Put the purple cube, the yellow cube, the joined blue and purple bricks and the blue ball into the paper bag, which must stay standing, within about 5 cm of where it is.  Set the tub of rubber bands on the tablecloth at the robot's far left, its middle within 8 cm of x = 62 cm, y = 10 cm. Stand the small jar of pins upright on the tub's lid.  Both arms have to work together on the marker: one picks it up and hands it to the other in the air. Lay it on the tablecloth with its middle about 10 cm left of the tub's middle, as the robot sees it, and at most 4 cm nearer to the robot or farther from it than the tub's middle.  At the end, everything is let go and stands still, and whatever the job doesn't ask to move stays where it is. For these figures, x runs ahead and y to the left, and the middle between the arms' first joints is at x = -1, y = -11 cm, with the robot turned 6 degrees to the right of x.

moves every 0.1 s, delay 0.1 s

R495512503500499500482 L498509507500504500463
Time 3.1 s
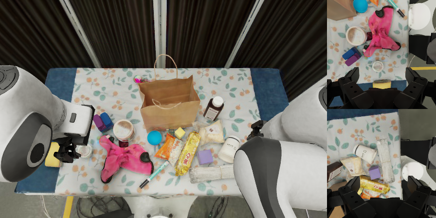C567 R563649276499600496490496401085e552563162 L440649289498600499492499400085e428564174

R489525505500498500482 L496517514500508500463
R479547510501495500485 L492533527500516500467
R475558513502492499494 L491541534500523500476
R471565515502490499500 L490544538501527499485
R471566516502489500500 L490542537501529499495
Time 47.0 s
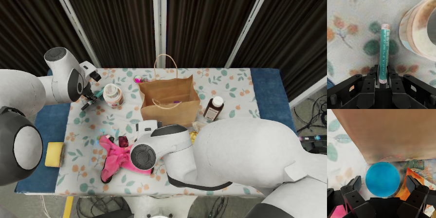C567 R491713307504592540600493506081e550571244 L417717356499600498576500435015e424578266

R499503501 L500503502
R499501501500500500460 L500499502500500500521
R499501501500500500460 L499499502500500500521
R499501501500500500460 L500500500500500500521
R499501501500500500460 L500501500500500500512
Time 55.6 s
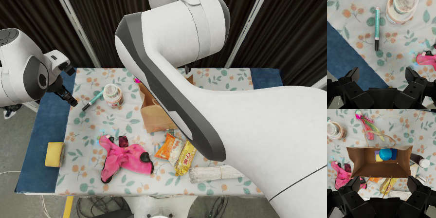C567 R508629334501600500599499514085e550560222 L409678339499600499576500435084e427559235

hold
R500502501
hold
hold
hold
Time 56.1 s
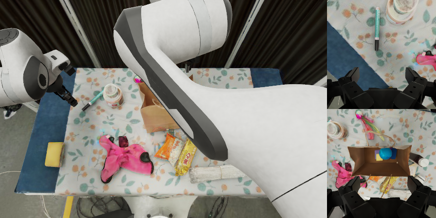C567 R508628334501600500599499514085e550560222 L409678339499600499576500435084e427559235

hold
hold
hold
hold
hold
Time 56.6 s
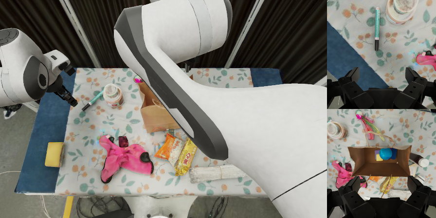C567 R508628334501600500599499514085e550560223 L409678339499600499576500435084e427559235

hold
hold
hold
hold
hold
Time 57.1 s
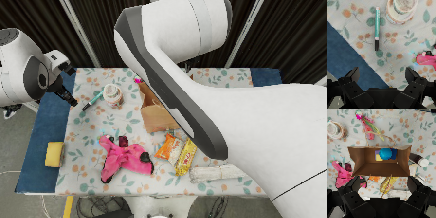C567 R508628334501600500599499514085e550560223 L409678339499600499576500435084e427559235

done
